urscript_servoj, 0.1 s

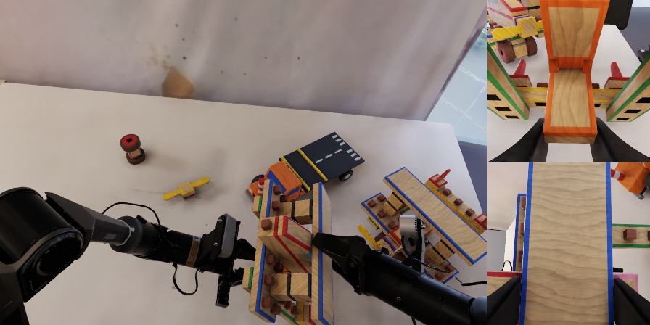R joints -6 58 -24 80 60 -35, 225 -143 232, 51 77 -38, 0 -45 -90, 63. L joints -30 113 -40 67 -63 -21, 227 -44 104, 1 -95 -32, -100 -1 1, 32. Camera 2 -36 733, 60 8 -79, 13 -99 0
servoj([-0.1120, 1.0206, -0.4245, 1.4025, 1.0490, -0.6143]) # right
rq_move(94) # right
servoj([-0.5276, 1.9638, -0.6972, 1.1760, -1.1053, -0.3752]) # left
rq_move(174) # left

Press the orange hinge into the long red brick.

servoj([-0.1105, 1.0162, -0.4296, 1.4205, 1.0738, -0.5913]) # right
rq_move(197) # right
servoj([-0.5406, 1.9674, -0.6975, 1.1820, -1.0939, -0.3664]) # left
rq_move(181) # left
